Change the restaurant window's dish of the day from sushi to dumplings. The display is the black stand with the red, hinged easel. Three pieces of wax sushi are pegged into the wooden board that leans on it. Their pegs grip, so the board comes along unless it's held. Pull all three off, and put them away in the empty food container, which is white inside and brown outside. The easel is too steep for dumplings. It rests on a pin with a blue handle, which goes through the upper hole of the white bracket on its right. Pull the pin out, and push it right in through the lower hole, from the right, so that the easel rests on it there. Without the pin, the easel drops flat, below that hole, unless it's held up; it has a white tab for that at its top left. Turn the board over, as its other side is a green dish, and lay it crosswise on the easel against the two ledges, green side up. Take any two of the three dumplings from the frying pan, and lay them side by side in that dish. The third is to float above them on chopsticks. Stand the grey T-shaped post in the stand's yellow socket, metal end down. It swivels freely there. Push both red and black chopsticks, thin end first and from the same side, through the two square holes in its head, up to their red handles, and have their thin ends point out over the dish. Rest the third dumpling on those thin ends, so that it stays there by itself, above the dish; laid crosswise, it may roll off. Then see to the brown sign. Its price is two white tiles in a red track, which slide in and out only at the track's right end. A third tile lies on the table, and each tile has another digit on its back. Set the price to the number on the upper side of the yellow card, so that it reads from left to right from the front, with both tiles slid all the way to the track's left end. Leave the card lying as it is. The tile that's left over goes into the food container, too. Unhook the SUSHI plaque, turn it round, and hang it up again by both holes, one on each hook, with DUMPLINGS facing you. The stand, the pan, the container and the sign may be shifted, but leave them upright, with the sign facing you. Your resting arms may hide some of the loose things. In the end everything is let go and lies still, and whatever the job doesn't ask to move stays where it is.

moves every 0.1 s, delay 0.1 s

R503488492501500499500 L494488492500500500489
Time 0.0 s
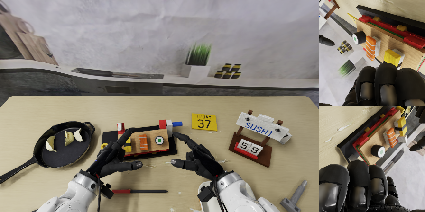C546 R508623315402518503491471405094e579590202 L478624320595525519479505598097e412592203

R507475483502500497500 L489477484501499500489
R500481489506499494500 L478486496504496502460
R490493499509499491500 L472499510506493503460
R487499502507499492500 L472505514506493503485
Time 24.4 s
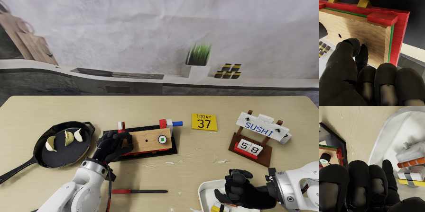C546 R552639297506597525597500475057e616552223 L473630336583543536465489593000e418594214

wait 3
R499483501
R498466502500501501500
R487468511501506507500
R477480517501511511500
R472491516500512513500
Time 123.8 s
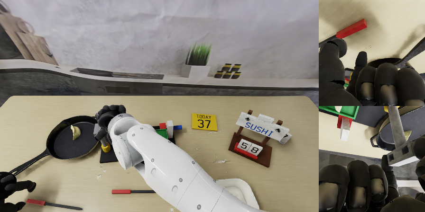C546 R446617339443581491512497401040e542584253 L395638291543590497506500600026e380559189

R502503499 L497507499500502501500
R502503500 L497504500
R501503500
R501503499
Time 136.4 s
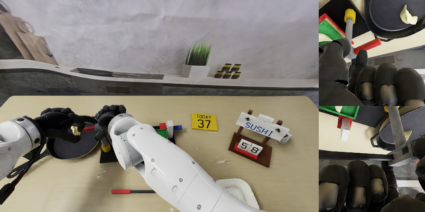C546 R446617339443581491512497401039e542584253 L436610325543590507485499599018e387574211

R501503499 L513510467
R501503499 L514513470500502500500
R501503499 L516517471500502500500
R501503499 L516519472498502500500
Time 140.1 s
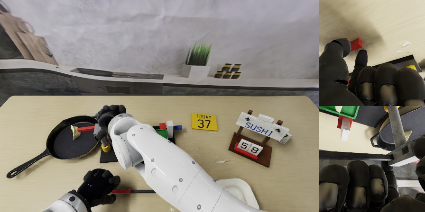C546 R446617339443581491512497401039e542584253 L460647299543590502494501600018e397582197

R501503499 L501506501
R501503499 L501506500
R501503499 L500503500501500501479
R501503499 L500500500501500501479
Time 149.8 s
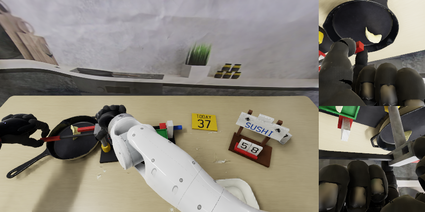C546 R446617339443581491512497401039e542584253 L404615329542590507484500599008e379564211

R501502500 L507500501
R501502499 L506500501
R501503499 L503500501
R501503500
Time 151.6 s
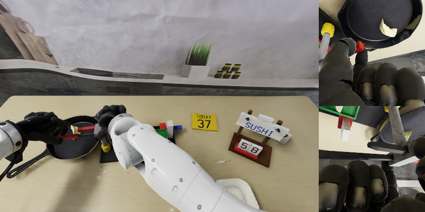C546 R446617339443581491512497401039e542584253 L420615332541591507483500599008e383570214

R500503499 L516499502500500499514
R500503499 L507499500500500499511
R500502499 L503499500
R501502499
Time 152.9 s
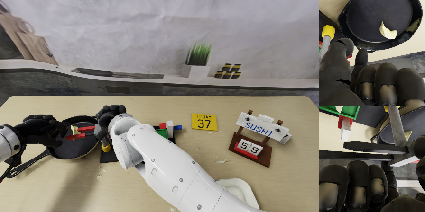C546 R446617339443581491512497401039e542584253 L416618329542590507483500599012e382568212

R500503499 L496510493
R500502499 L498509493
R501502499 L498508494
R501503499 L498507495
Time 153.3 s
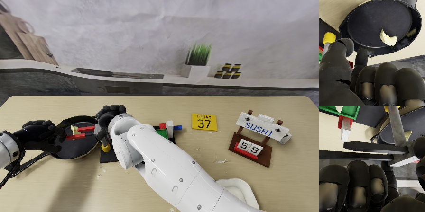C546 R446617339443581491512497401039e542584253 L415621327542590507483500599012e382568210

R500503499 L498506495
R500502499 L498507495
R501502499 L499505497
R501503499 L499503498
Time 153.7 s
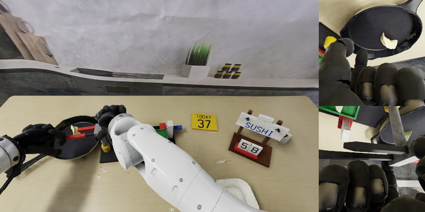C546 R446617339443581491512497401039e542584253 L415623326542590507483500599012e382568209

R500503499 L499502498
R500502499 L499502498
R501502499
R501503499
R500503499
R500502499
R501502499
R501503499
R500503499
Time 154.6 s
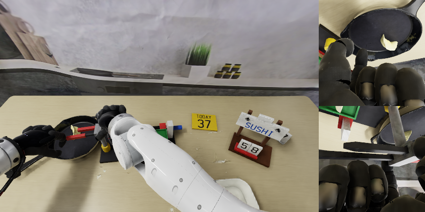C546 R446617339443581491512497401039e542584253 L415623325542590507483500599012e382568208

R500502499 L503499501
R501502499 L506499501
R501503499 L507499501
R500503499 L509499501
R500502499 L510499501
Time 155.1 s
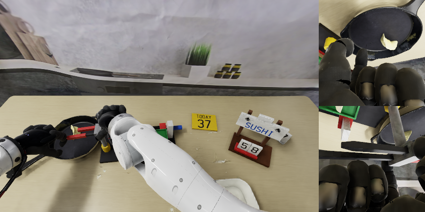C546 R446617339443581491512497401039e542584253 L416623326542591507482500598012e382569209

R501502499 L510499500
R501503499 L510499500
R500503499 L510499501
R500502499 L510499500500500498500
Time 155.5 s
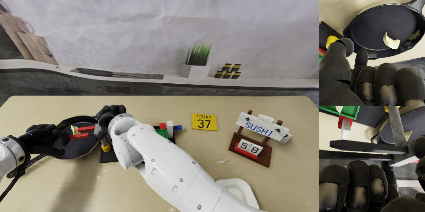C546 R446617339443581491512497401039e542584253 L419623326542591507482500598012e383570209

R500502499 L510499500
R500503499 L509499500
R500503499 L509499500
R500502499 L511498500
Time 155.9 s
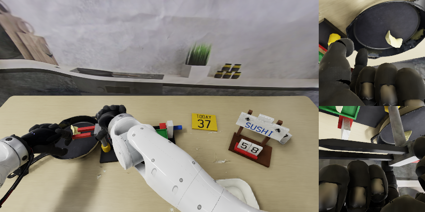C546 R446617339443581491512497401039e542584253 L421622326543590508482500598012e383571209

R501502499 L511499500
R500503499 L510499500501500498500
R500503499 L510499500
R500502499 L509499500
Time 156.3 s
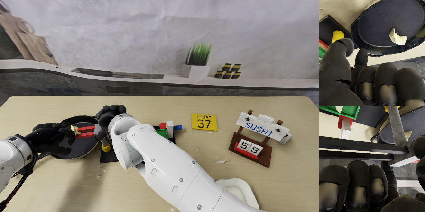C546 R446617339443581491511497401039e542584253 L423622327543590509481500598012e384571210

R500502499 L509499500
R500503499 L509499499
R500503499 L509500499
R500502499 L509500498
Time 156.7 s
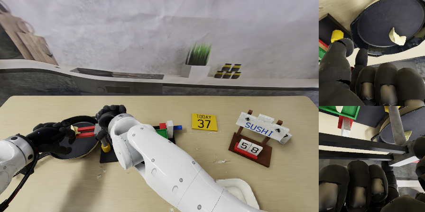C546 R446617339443581491511497401039e542584253 L423622327543590509480499598012e384571210

R500502499 L500500500500500500500
R500503499
R500503499
R500502499
R500502499500500500524 L490491501501502502500
R500503499500500499524 L479483502501504503500
R500503499499500499516 L479489509503508508500
R499498500 L485501515505512512500
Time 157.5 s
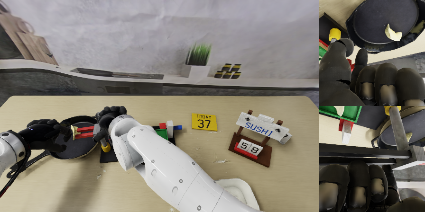C546 R447619339444582490511496401057e542584253 L418618328538592509488496599012e382568211

R499496501 L491507516504513512506
R498496501 L491507517504512511506
R498496501 L492507518504512511505
R498495501 L492508518504512512500
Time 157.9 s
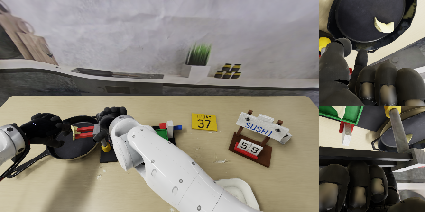C546 R447619338444582490511495401057e543584253 L414622335521597509511489599017e382567219

R498484501 L493508518505513511505
R498473501 L493507518505513511500
R499465503 L492508518504512511500
R502466503 L494507518504512511500
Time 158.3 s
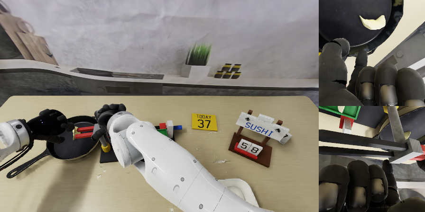C546 R447613338444582489511494401057e544583254 L412625341508599512531486594021e383567225

R517475503501502498500 L494506516504510510505
R529484503501504496500 L495504513503509508505
R534487503501505496500 L496505512503509507500
R518490501501502498500 L497502508502505504500
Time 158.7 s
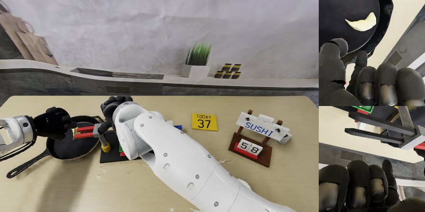C546 R458607339448585492506494400057e550583255 L410627346496598517546486588025e384567232

R518492501500502498496 L497503507501504504500
R528493501500504496500 L496504510502507507500
R535492503500505495500 L496505512503508508500
R519493501500502497500 L498502508502505504500
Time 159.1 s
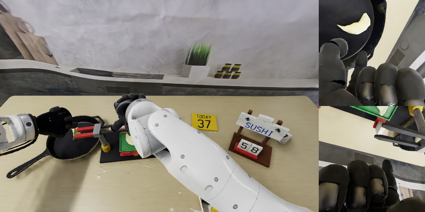C546 R469606339453588493500492400056e557583255 L408629349489597521556489582025e386566236

R519492502501502497500 L497502508502505504506
R528491502501503496500 L496504510502507507506
R535491503500504495500 L496505512503508508500
R520492502500503498500 L498502509502505504500
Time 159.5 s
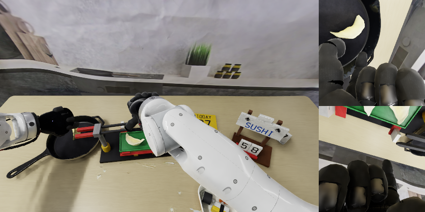C546 R481605340459591494495491401056e564582254 L407631353483595525565491576029e388565241

R519491502501503498495 L497502508502504504500
R528492501501503496495 L496504510503507507500
R535492503500504495500 L496505512503508508500
R520493502500503497500 L497502508501505504500
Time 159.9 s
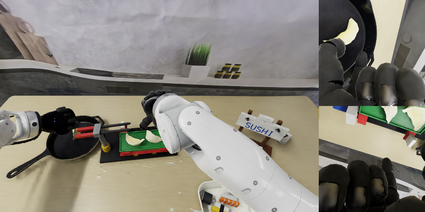C546 R491604340464593495490491401050e570580253 L406633356478593530572495569029e389564245

R520492503501503497500 L497502508502505504505
R528492502501503496500 L495504511503507507505
R535491503500504495500 L496505512503508508500
R520492502500503497500 L498501508502505505500
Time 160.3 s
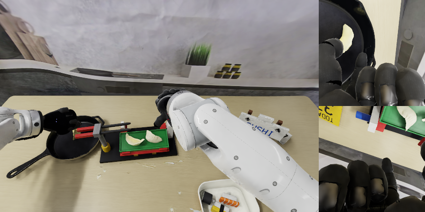C546 R503603340470595495484490402050e576578253 L404635359473590536579499561033e392563249

R519492503501503497494 L499499504
R527492502501503496494 L499499502
R535492503501504495500
R520493502501502497500
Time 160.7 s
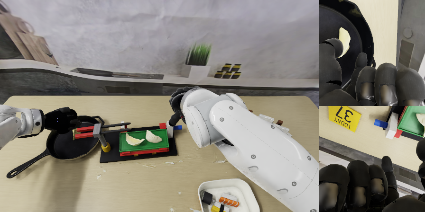C546 R514602341476597497479491403045e581576252 L404635360473589536580500561033e393562251

R520493502500502497500
R528493501500503496500
R535491503500505495500
R520493502500503497500
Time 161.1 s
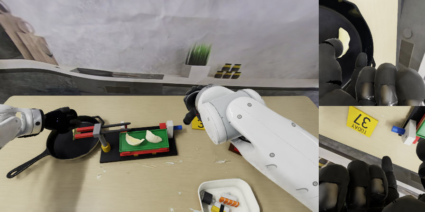C546 R525601341482598496473491404045e587574250 L404634360473589536580500561033e393562251

R520493503501502497495
R528493502501503496495
R535493502500504495500
R519495501500502497500
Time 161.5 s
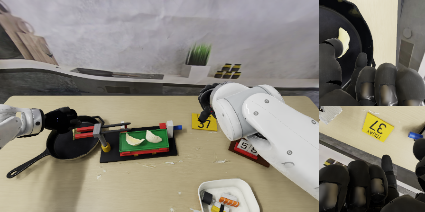C546 R538599342488599496468493406040e592571248 L404634360473589536580500560033e393562251

R519494502500503497500
R528494501500504496500
R536492503500504495500
R520494502500502497500
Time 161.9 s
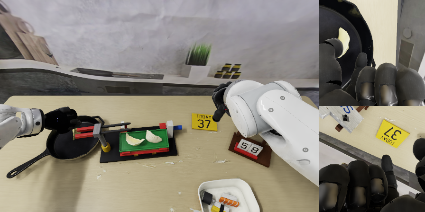C546 R549598342494600496463494407040e596568247 L404634360473589536580500560033e393562251

R520495502500502497495
R528494502500503495495
R536493503500505494500
R521494503501503497500
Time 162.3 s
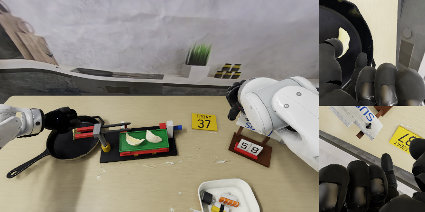C546 R560597342500600495458495409035e600565245 L404634360473589536580500560033e393562251

R521494503501503497500
R528495502500503496500
R533495502499504495500
R521496502500503497500
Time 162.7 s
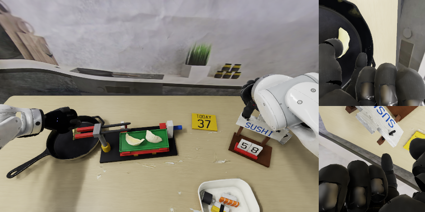C546 R570596343505600494454497411035e602563243 L404634360473589536580500560033e393562251

R516495502500502497494
R517495502500502497494
R517495502501502498500
R513495502501502498500
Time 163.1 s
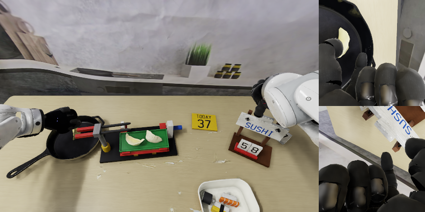C546 R577596343509599493451499413029e604562242 L404634360473589536580500560033e393562251

R510497502
R508497502500501499500
R507496502
R506496502500501499500
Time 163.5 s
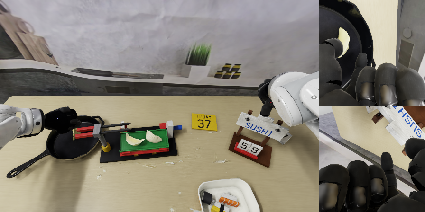C546 R581596343511599492450499414029e605561242 L404634360473589536580500560033e393562251

R506496502
R506496502501500499500
R503497502
R500498501
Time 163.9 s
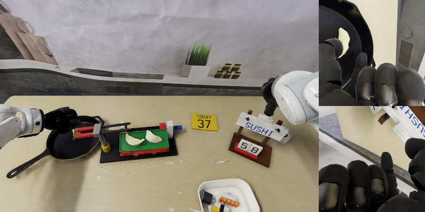C546 R584595343512599492449500414029e605560242 L404634360473589536580500560033e393562251

R499498501
R499498501
R499497502
R498497502
R498498501
R498498501
R498498501
R498498501
R498498501
R499498501
R499498501
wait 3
L502512502
L505523504500499500500
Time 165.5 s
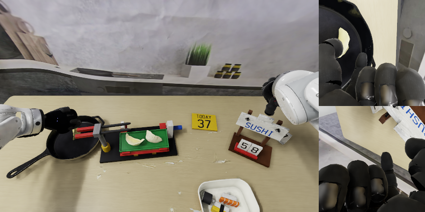C546 R583595344512599493449500414029e605560241 L404636361472589537580499561033e395563252

L506524502
L505519500
L503516499
L504516499
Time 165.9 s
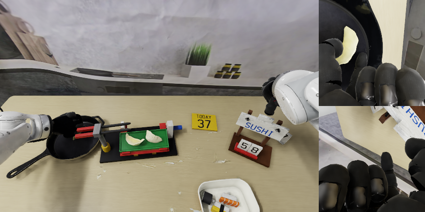C546 R583594344512599493449500414029e605560242 L406644361472589536579500561033e400565256

L502509499499500500464
L501503500499500500464
L499500500500500500478
L500500500500500500478
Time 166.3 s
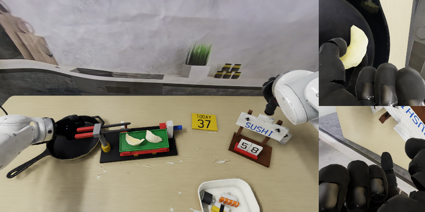C546 R583594344512599493449500414029e605560242 L407647361472589536579500561026e401565257

L500500500500500500478
L498491499
L495482499
L493477499
L494477499
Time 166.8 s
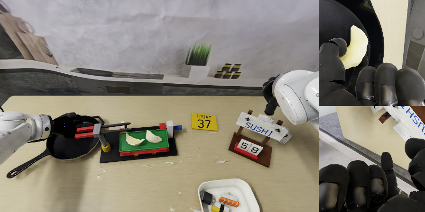C546 R583594344512599493449500414029e605560242 L405640361472589536579500561026e397564254

L495477499
L494477499
L496487499
L498495500
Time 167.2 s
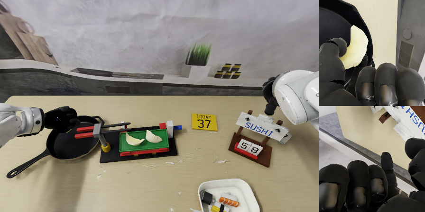C546 R583594344512599493449500414029e605560242 L403633360472589536579500561026e393562251

hold
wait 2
L502484497499498499490
L502467494499496499490
L515469493498491500490
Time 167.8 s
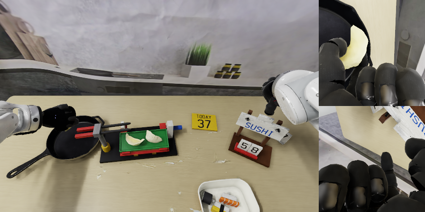C546 R583594344512599493449500414029e605560242 L404627359472590533577500564026e391561249

L528481492496486501490
L529491493497492500490
L529491495498490499490
L530489495497484499490
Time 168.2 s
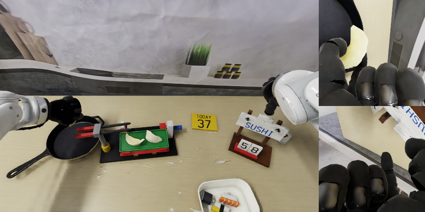C546 R583594344512599493449500414029e605560242 L411621357464591522562506578026e389564245

L529492497499492498490
L526493500500490498490
L525492501500483499490
L539489503502483497490
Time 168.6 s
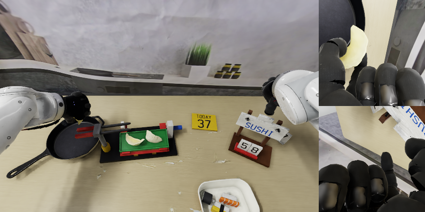C546 R583594344512599493449500414029e605560242 L424617357462591513542505591026e397571246

L536490504503483497490
L535490503503483497490e528514510
L534490501503482497490
L536488497503482499490
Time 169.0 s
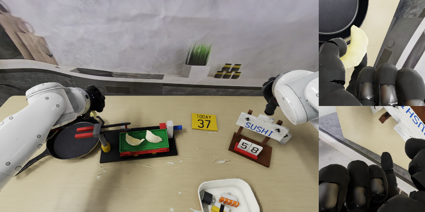C546 R583594344512599493449500414028e605560242 L434613358461592506518501598026e407577249

L539487493502483500490
L539487487501485501490
L536487482500487501490
L530489484500490501490
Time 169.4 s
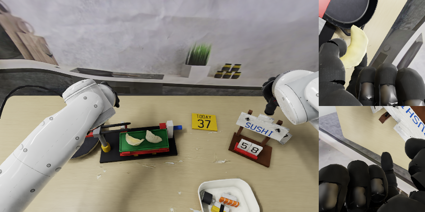C546 R583594344512599493449500414028e605560242 L447608353459591497493500600026e421580253

L526490485500491501490
L523490485500491502490
L522491487500492501490
L518493490500494501490
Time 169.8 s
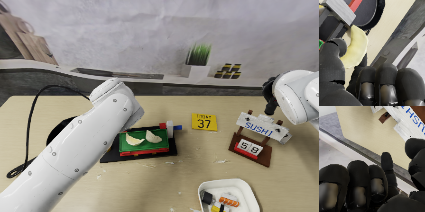C546 R583594344512599493449500414028e605560242 L457604346457590491479500598026e430581255

L513496492500495501490
L509502495500497501490
L506506497e513505495
L504507497499499500490e513506493
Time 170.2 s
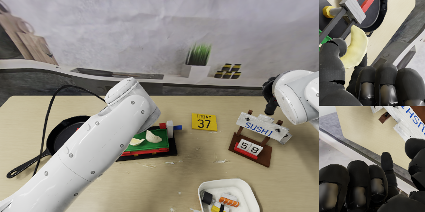C546 R583594344512599493449500414028e605560242 L459604345456589490475498597026e435582255

L505510495498498499490
L503509497
L503508497500498500490
L503507497
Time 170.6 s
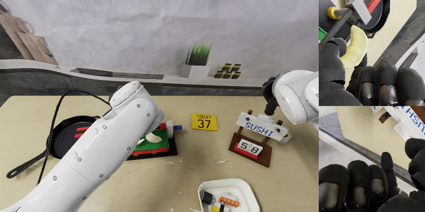C546 R583594344512599493449500414028e605560242 L461607343457590488472500596026e438583254

L502505498e509504495
L501503499e508503495
L502503498
hold
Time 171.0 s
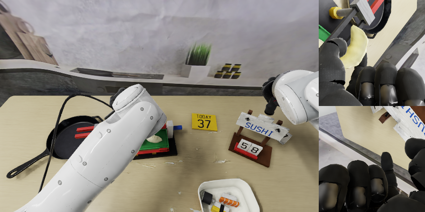C546 R583594344512599493449500414028e605560242 L461608343457590488472500596026e439584252

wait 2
L500503497499501501490
L500505495499503501490
L500505495500503501490
L500506497
